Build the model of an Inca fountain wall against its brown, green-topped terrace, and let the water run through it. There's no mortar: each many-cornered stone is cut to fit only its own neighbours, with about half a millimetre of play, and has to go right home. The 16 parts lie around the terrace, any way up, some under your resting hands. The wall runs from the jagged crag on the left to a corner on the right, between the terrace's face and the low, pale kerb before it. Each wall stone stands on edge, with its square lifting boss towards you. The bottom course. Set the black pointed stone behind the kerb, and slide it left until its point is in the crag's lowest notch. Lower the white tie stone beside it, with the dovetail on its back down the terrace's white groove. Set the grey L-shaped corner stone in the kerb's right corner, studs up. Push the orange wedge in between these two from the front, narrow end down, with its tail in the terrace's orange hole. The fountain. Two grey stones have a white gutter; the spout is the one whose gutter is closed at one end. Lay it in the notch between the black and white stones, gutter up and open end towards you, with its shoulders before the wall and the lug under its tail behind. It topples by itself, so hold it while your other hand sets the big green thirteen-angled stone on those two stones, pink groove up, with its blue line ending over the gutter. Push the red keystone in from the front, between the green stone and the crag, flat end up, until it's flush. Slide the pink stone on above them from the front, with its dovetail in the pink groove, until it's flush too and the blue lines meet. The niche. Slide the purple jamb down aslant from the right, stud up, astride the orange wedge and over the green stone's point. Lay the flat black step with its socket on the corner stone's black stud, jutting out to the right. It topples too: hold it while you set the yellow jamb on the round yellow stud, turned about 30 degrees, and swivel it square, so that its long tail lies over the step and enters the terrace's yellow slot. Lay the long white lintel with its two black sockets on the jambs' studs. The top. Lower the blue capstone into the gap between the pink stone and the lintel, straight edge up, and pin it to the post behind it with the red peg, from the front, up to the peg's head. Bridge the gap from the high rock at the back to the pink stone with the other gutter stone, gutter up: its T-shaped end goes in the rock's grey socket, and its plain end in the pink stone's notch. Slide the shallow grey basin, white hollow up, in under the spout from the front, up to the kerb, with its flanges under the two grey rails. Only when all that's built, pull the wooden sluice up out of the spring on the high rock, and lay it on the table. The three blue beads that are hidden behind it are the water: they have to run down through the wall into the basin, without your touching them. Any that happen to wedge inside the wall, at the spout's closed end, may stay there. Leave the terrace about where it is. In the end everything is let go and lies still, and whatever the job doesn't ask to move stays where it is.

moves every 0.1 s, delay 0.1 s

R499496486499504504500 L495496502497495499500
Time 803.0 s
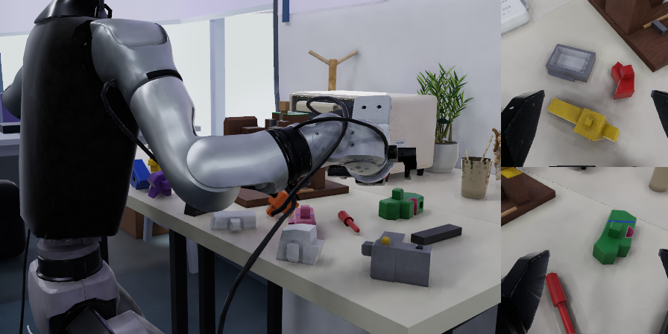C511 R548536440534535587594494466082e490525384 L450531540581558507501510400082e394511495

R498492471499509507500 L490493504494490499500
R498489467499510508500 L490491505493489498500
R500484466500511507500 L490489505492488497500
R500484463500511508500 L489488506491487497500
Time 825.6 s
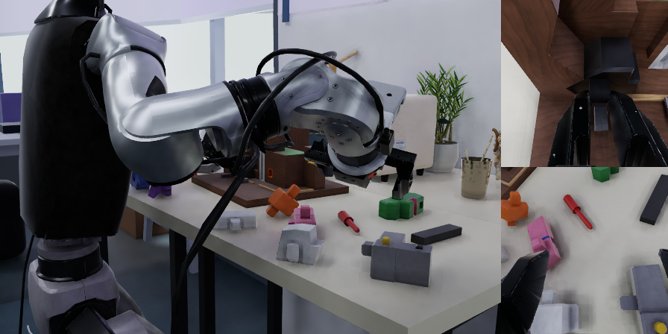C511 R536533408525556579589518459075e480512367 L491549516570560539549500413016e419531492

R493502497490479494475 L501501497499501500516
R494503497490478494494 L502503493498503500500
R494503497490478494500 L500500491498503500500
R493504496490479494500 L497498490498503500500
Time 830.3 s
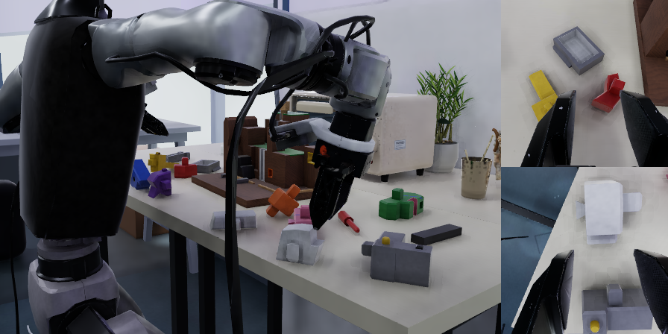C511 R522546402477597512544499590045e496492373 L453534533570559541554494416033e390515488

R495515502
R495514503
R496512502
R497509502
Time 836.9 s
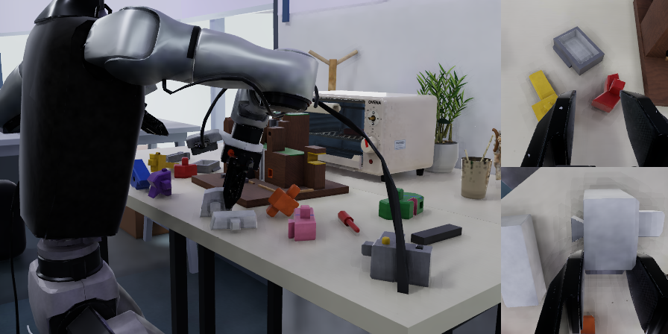C511 R491554456474597499494500600028e512500412 L453534533570559541554495416033e390515488

hold
hold
R500499500500500499520 L500496497499508499500
R500499500500500500520 L499491495499515499500
R500499499500500500515 L500486494501520498500
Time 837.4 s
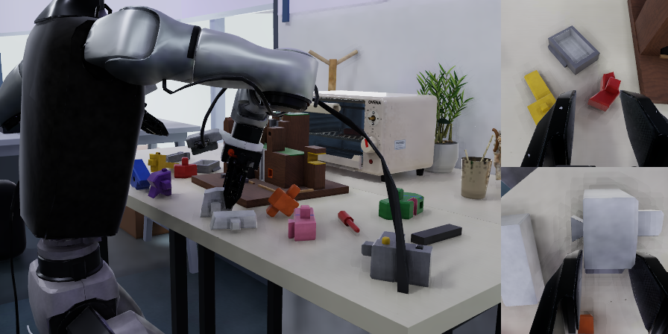C511 R491554456475597499494500600045e512500412 L453534531573560534547493412033e389512488

L502483492501521497500
R501496500 L505484489501522497500
R502492500 L507485488501522497500
R506478500 L508487486501522497500
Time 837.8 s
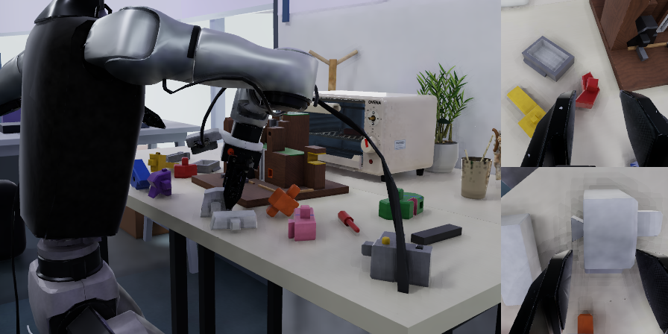C511 R491553456475597499493499600046e512499412 L454529528580558516525492404033e387507490

R508467500 L509489484501521498500
R506472500e502477497 L506493488501514499500
R503483503507503499500e501483491 L508494486500515498500
R503492504513506496500 L511494482500518498500
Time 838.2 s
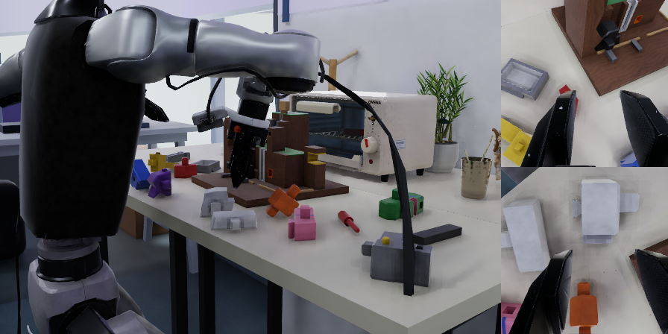C511 R494544457477597501494498600046e513494410 L457526523583556498502493400033e389504493

R504494506518508494500 L515494478500522498500
R506492510520508492500 L516496476500522498500
R509489512521508491500 L516498475500522498500
R510488513520508491500 L516501473500522498500
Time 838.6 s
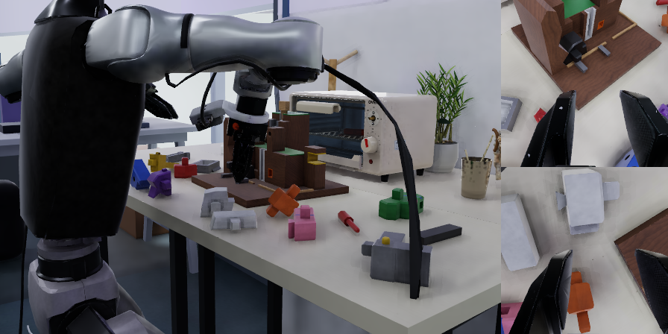C511 R495541458485597521502479598046e513492404 L462523515581554477477493403033e392502496

R513486512520508490500 L517503472500522498500
R514484512520508490500 L518505471499522498500
R516482510520509488500 L517508471499522499500
R517480510520508488500 L517511470499522499500
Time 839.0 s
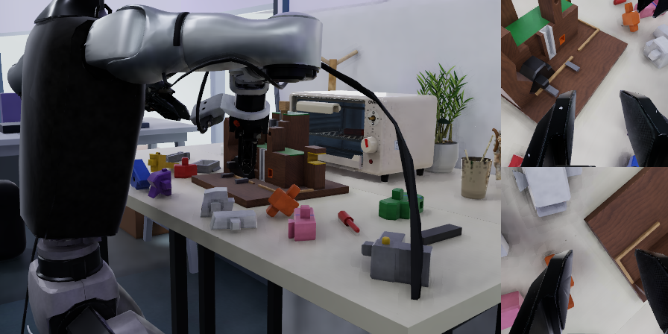C511 R499537462499590543506457590046e512491398 L469524506574552456452495413033e397502501

R518477508519508487500 L516514470499522499500
R520476506519508487500 L516516469499522500500
R520474503518508486500 L514519469499522500500
R521473501518509486500 L513521469499523501500
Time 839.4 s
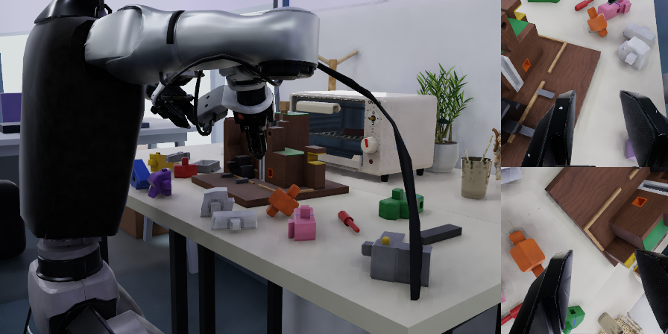C511 R506529464518576563506436576046e510490393 L476527494559549436427498431033e407506506

R521469499518508485500 L512522470500523501500
R521468497517508485500 L512522471500523500500
R521466493517508484500e489531480 L511523471500523500500
R521464492517508483500e487548481 L510523472501523500500
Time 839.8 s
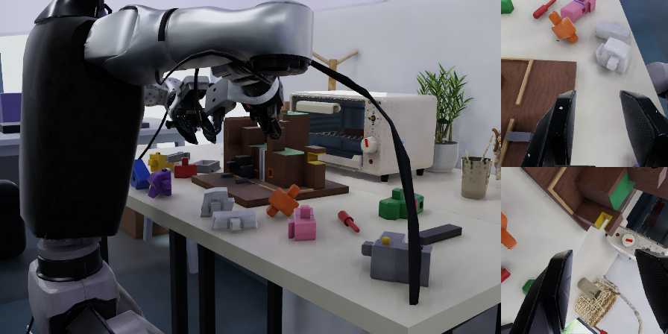C511 R512521462534561571503423564046e507493387 L481534483540548422411498454033e418512507

R525451489519509479500 L508523474502522499500
R528438488519509474500 L506522475501522499500e533506498
R519457489512506482500 L504514484501515499500e522499500
R516462486510506483500 L502513485501515499500
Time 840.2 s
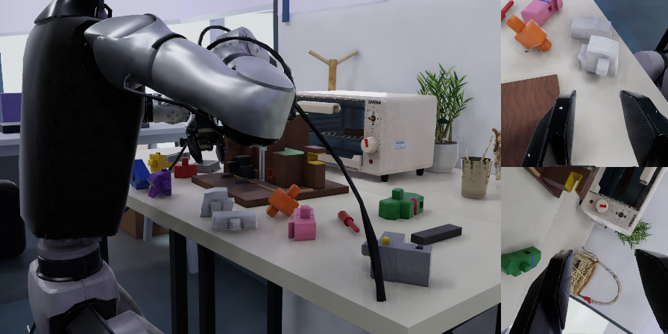C511 R518510459549542577494414551046e502507382 L484541476522549416403500474033e428517505

R515465482509506484500 L502512481498517499500
R513472483508506487500 L504509484499515498500
R513469480508507486500 L502506493501509499500e514494501
R512469478508507486500 L501501498501503499500e506489505
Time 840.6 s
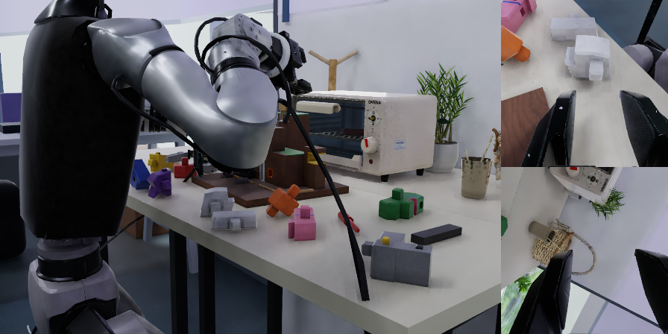C511 R523500454559525577483411542046e497513380 L484546471508549413400500491033e435518504

R511472478507506487500 L501497497
R511471476506506487500 L502496495
R510471474507506488500 L504494497
R510472473507507488500 L504494497
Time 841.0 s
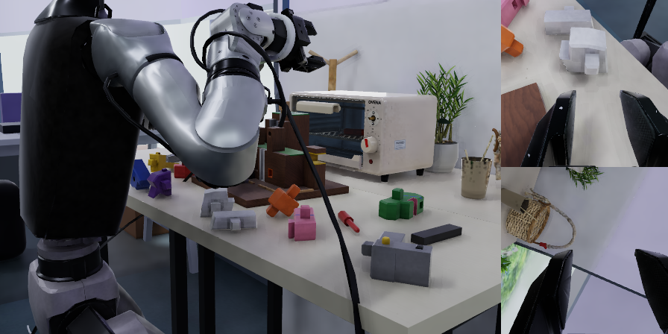C511 R527488445568507573472410534046e493516378 L483546471507550413400499492033e436515506

R510472471507507489500 L503495498e504490504
R510473469507507490500 L502497498e504489505
R510474467508507491500
R507482477505505493500
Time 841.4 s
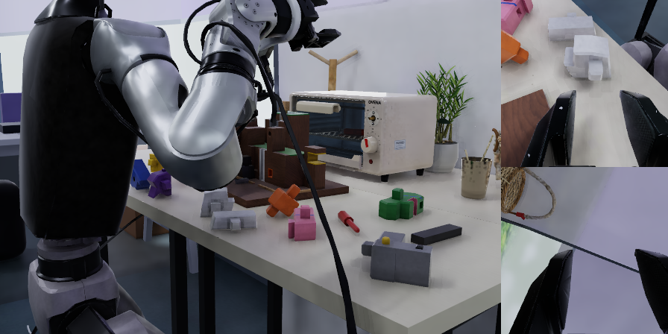C511 R529480437573492568463412530046e489517374 L484545470507549413400501493033e436513506

R509486475506505496500
R512489470507506497500e491509501
R515488463509508498500e490510501
R511492474505505499500 Le503491503
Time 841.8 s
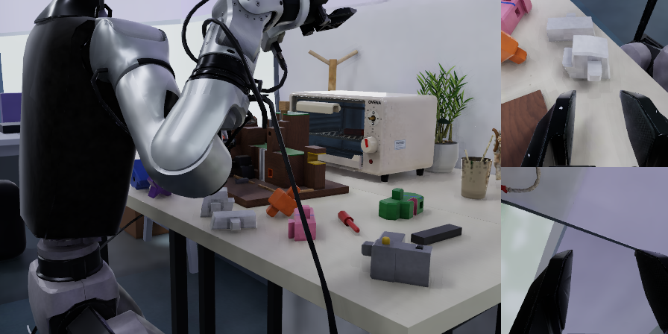C511 R532473426577481561459412524046e485519374 L484545470507549413400500493033e437513506

R513499475506505503500 Le503491503
R518506471509506507500
R518507471509506507500 L499501499
R520515473510506511500
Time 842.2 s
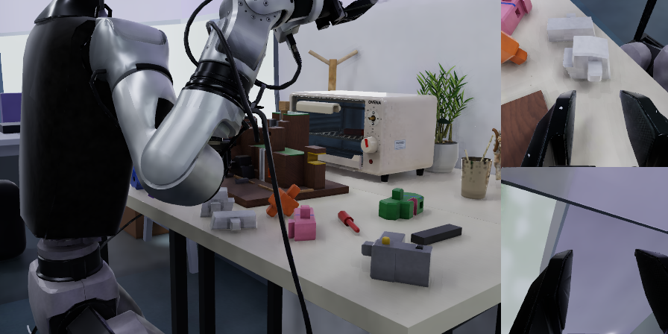C511 R538472414583477551464408517046e483522374 L484545470507549413400501493033e437511507

R521522476511506515500
R522530478512505519500
R521534481511505520500
R518539487510503521500 Le503493502
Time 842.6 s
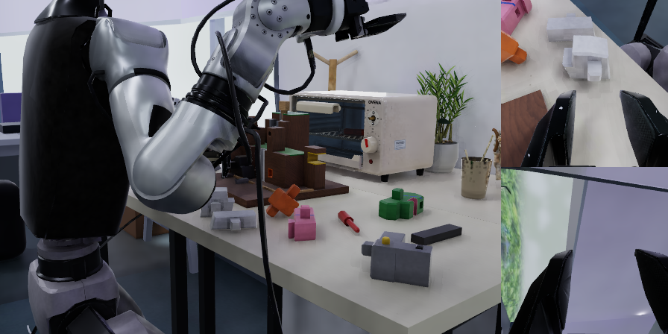C511 R544478407589483543478403506046e481524375 L484545470507549413400500493033e437511507

R515540491510503522500 Le503493502
R512541494510502523500
R510541496510501523500 L499502499
R507541498509500523500
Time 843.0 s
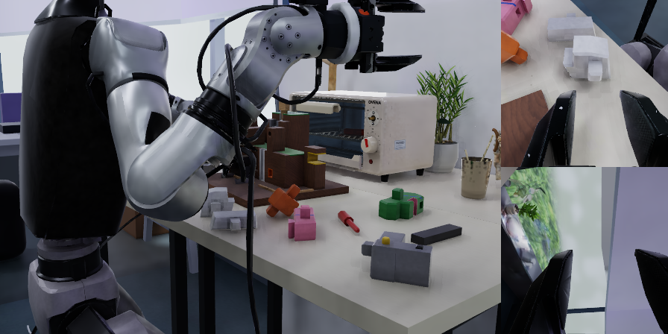C511 R549490402593499537502400492046e479526377 L484545470507549413400501493033e438509508

R505541500509500523500
R502540502509500523500
R500539503509500523500
R498537505509499522500
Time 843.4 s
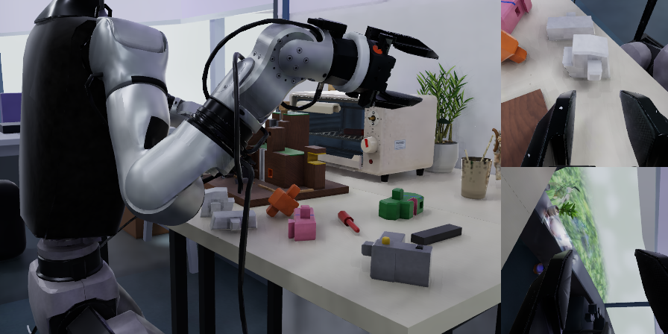C511 R551502401591518537526406479046e478528378 L484546470507549413400500493033e438509508

R496537506509499522500 Le503493502
R494535507509499523500 Le503493502
R492534507509498523500
R490532508509498523500 L498501500
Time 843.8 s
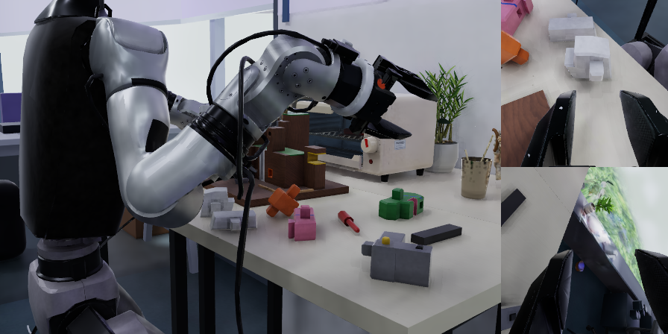C511 R550513401585535539548418468046e478529379 L484545470507549413400501493033e438508508

R489531508509498522500
R487529509509498522500
R486528509509497522500
R485525510509497522500
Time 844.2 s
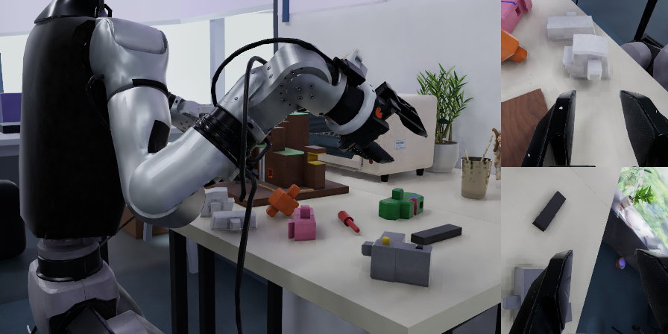C511 R547522403574549545566437459046e479529380 L484545470507549413400500492033e438508508

R485523510510497523500
R485520509510497522500
R486517508509496520500e500490488
R489513506506497515500e498489485
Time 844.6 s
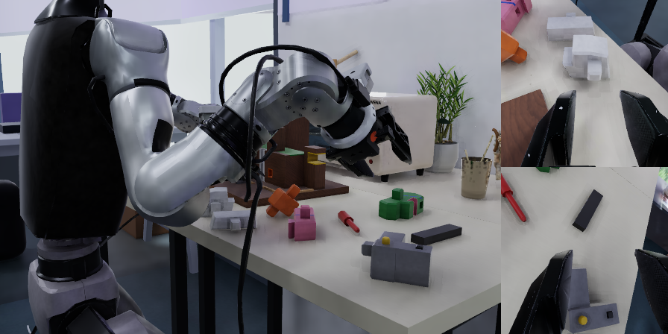C511 R542529406558559555581464453046e480528380 L484545470507549413400501493033e438507508

R489510506505497513500
R490509506506497512500
R491510504505497513500 Le503495501
R492508503503498510500e500491491 Le504494501
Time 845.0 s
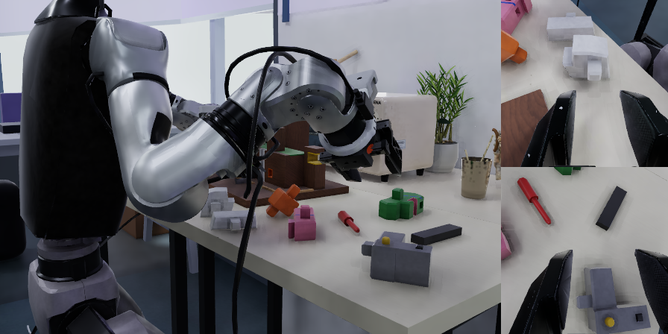C511 R540531407549562562586480453046e480526377 L484545470507549413400501493033e438507508

R492507503504498511500e500489489
R491508504506497513500 L499502500
R492507504507497514500
R494506502504498509500
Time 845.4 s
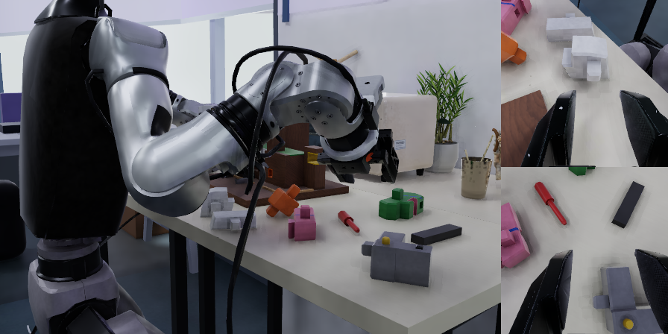C511 R538533408542562566588492453046e480524375 L484545470507549413400501493033e439506509

R495504501500498505500
R496503501e498495495
R497503500
R498503500
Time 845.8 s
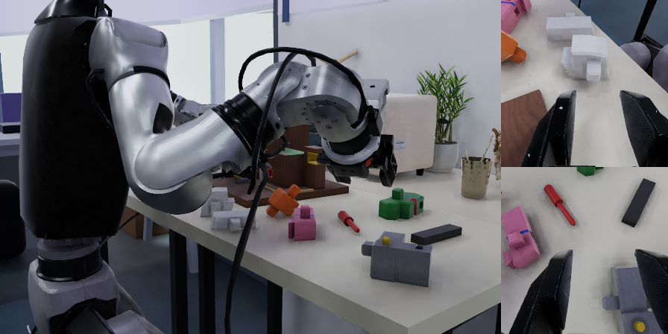C511 R538533409537562569588498453046e481523375 L484545470507549413400500493033e439506509

R498503500
R498502499
hold
hold
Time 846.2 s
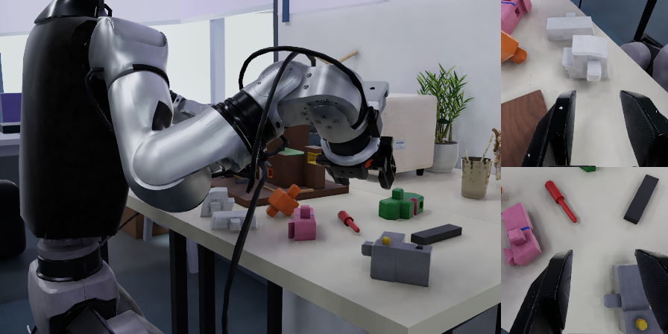C511 R537534408536564568589499454046e481522374 L484545470507549413400501493033e439506509

hold
hold
hold
L502506492501501500500
L504511486
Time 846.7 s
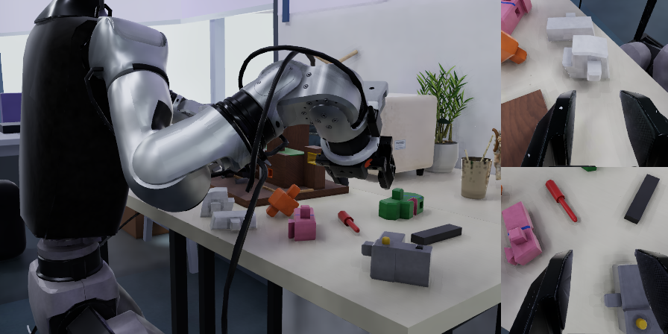C511 R537534408536564568589499454046e481522374 L484545470507549413400501492033e439506509

L503512486
L501511487
L499510488
L498510487
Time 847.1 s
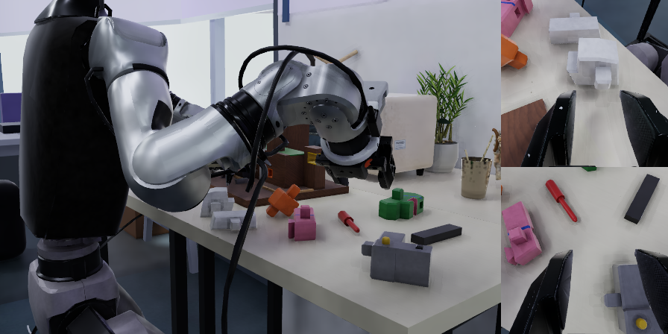C511 R537534408536564568589499454046e481522374 L486548466507549413400502492033e441507508

L497508489
L498506492
L497506493
L498507492
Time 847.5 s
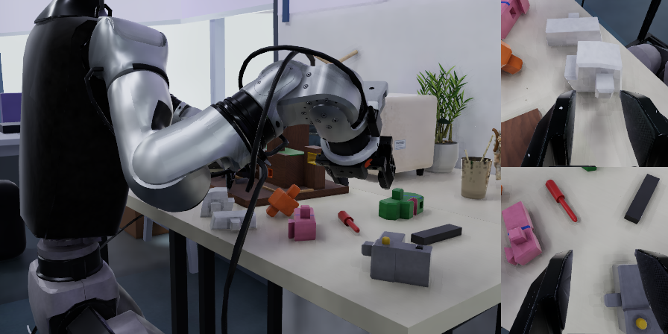C511 R537534408536564568589499454046e481522374 L486550463507549413400502492033e442508507

L497507491
L497506492
L497505494
L498504496
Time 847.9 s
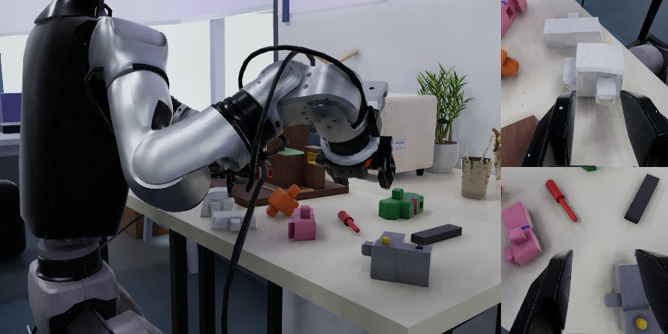C511 R537534408536564568589499454046e481522374 L486551461507549413400501492033e442509507

L497504497
L497503498
L497503498
L497503498
L498502498
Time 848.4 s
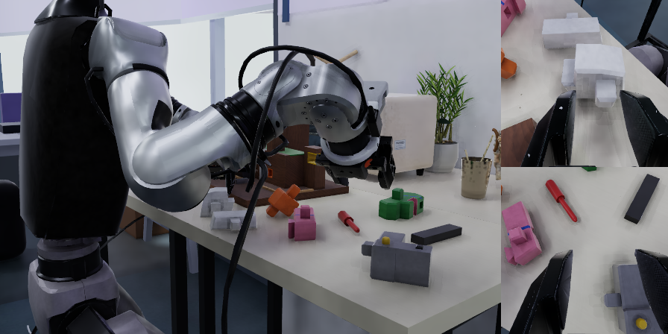C511 R537534408536564568589499454046e481522374 L486551461507549413400501493033e442509506

L499501499500501501473
L499501499500501500473
L500501500500501500484
L500500501500500500493
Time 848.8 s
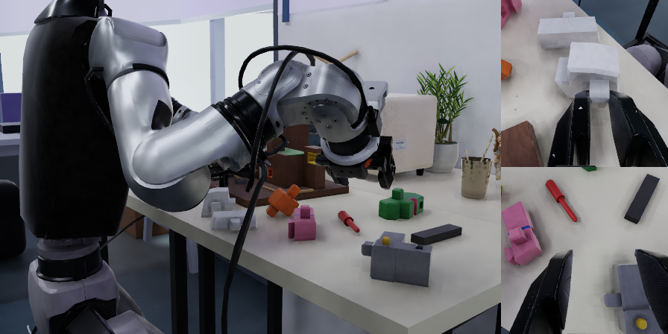C511 R537534408536564568589499454046e481522374 L485552460506550413400501494014e442510506

L500500501500500500493
L500500501500499500493
hold
hold
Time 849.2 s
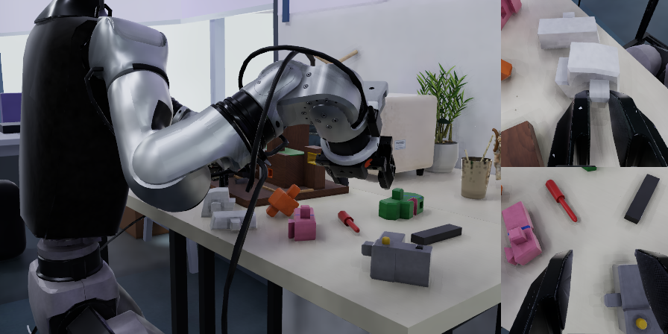C511 R537534408536564568589499454046e481522374 L485552460506549413400501494014e442510506

hold
hold
L500494500
L500488500
L503482506500494500490
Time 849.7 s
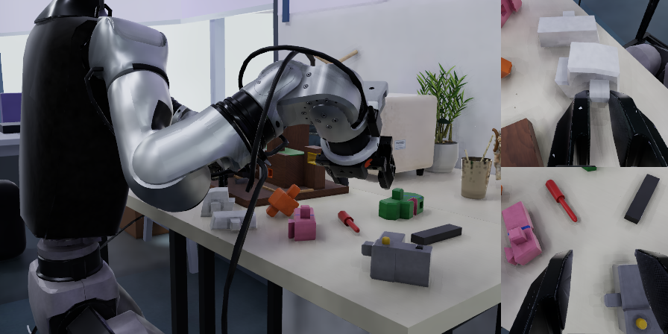C511 R537534408536564568589499454046e481522374 L485551461506550414400500493014e441509507

L507477510498488499490
L508480511498482499490
L508483507497480498490
L507487505497478498490
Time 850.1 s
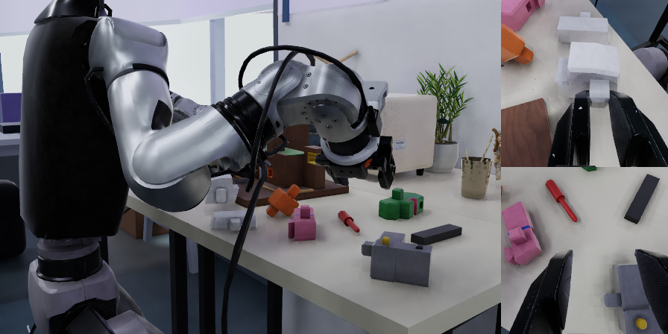C511 R537534408536564568589499454046e481522374 L486546466522552417403500475014e435504510

L507488506497477498490
L507487507498477498490
L507486508498478498490
L507487509498478499490
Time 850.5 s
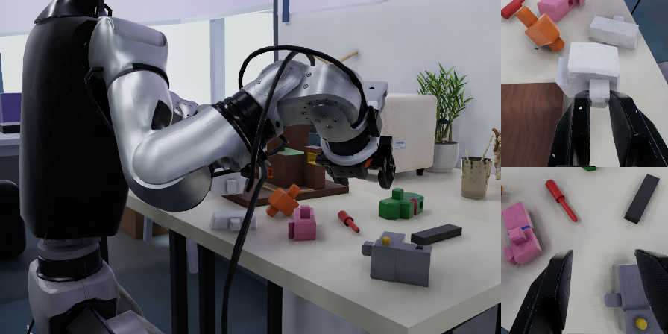C511 R537534408536564568589499454046e481522374 L487544469542552425413501452014e428500511

L508487510497477499490
L507488510498477499490
L507488511498477498490
L507488511498477498490e485496498
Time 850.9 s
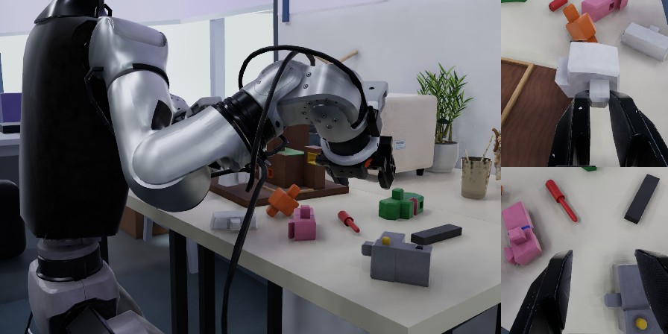C511 R537534408536564568589499454046e481522374 L489541474561552440429501429014e422496512

L507488512498477498490e487497498
L508487513498477498490
L508486515499477498490
L506489514498477499490
